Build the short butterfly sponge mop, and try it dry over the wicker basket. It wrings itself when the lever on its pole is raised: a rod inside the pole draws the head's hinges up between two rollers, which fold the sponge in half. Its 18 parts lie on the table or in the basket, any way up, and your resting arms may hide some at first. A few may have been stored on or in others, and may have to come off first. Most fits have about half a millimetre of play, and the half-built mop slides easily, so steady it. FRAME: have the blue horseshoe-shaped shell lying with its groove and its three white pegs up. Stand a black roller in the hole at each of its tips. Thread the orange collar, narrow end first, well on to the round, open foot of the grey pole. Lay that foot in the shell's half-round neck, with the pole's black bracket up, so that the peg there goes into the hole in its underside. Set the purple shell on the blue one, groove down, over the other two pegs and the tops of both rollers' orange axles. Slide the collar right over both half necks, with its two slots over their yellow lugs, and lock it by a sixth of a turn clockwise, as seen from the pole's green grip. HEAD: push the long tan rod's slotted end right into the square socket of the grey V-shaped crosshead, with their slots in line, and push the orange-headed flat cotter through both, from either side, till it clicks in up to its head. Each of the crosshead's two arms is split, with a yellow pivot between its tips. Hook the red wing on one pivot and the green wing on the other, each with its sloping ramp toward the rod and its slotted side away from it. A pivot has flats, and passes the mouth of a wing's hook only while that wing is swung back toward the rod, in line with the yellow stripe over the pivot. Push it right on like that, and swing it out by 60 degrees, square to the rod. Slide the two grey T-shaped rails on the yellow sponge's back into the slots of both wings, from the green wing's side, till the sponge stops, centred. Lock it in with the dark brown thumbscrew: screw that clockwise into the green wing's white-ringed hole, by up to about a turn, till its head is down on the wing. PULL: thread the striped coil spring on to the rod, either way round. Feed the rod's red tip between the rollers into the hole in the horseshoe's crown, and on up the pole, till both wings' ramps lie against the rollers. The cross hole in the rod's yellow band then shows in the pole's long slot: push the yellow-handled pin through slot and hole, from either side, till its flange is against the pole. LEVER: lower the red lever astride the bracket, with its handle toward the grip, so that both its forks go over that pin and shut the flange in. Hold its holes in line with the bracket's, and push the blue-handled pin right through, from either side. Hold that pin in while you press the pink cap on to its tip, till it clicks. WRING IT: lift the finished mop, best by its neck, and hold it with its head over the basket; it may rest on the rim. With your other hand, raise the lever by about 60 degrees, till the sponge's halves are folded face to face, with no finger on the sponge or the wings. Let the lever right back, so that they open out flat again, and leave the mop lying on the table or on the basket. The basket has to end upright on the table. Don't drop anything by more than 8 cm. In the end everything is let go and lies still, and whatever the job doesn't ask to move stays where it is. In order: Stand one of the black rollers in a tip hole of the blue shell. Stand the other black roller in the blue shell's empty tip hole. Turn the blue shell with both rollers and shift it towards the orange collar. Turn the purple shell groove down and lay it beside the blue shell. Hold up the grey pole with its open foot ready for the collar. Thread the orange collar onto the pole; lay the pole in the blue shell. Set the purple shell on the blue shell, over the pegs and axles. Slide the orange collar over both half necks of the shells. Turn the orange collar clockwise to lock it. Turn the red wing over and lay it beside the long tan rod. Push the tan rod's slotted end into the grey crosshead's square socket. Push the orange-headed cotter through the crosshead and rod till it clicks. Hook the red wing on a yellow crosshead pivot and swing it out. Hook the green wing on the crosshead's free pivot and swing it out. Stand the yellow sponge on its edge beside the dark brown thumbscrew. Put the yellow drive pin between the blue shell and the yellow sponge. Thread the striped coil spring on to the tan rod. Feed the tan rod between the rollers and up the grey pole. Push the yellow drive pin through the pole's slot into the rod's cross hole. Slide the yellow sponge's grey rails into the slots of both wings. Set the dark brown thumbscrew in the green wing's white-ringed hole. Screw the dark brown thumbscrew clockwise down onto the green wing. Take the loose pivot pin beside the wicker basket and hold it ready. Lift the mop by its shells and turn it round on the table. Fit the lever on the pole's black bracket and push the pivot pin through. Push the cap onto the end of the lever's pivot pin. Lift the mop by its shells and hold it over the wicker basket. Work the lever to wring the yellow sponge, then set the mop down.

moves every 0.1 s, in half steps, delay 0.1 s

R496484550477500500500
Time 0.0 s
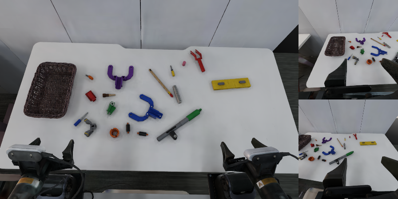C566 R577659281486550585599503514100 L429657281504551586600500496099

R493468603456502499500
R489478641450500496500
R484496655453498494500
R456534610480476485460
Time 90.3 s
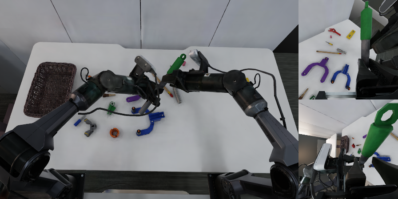C566 R519652333423555534560579509045 L513657328574562525554466423021

R493510512
R491510513
R491510513
R495506512
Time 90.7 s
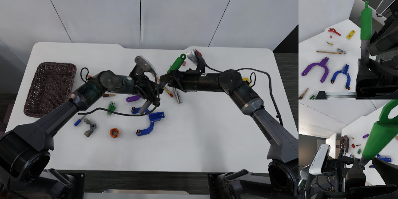C566 R517654334424555534561579509045 L513657328574562525554466423021

R499502511
R502498508
R502498508
R502500508
R502498508
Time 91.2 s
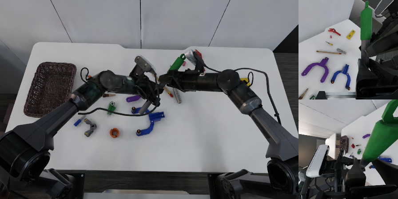C566 R516654335424555534561579509045 L513657328574562525554466423021

R501500506
hold
hold
hold
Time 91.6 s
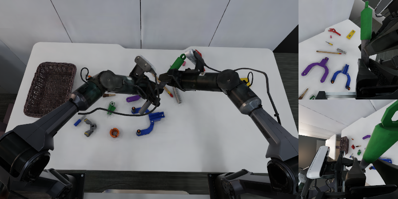C566 R516654336424555535561579509045 L513657328574562525554466423021

R500502500500500500460
R500500498500500500460
R500500498500500500470
R500500498500500500479
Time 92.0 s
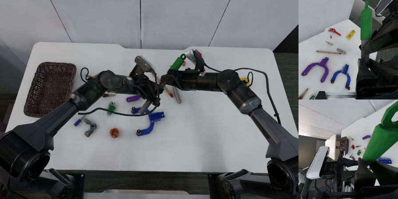C566 R517654336425555536561578509022 L513657328574562525554466423021

R500500498500500500479
R500500498500500500479
R500500498
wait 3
L500500500500500500516
L500500500500500500516
L500500500500500500512
hold
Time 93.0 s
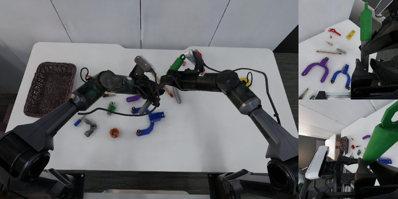C566 R516654335425555535562578509022 L513657328574562526554466423035

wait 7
L484486494
L466472488
L452464483
L445464485
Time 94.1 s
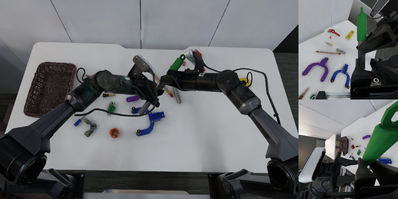C566 R516654335425555535562578509022 L511653327575561525553466422035

L461480492
L478496495
L487506499
L492508502
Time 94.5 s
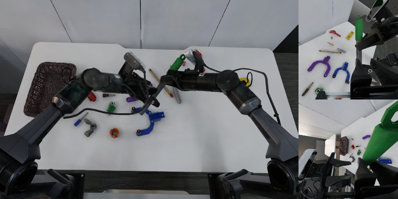C566 R516654335425555535562578509022 L506649325576560526553466422035

L492508502
L494506501
L494506501
L496504501
hold
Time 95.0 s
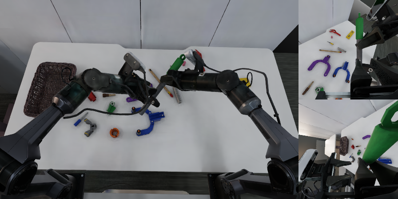C566 R516654335425555535562578509022 L506649325575561525554466423035

hold
hold
hold
L480486487523510517532
L460474471546518534532
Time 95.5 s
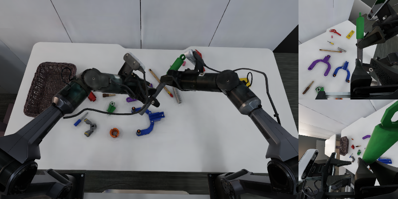C566 R516654335425555535562578509022 L505650325574562526554468422043

L447464462561526546517
L443460457566528549500
L442474459567530553500
L441488457566532555500
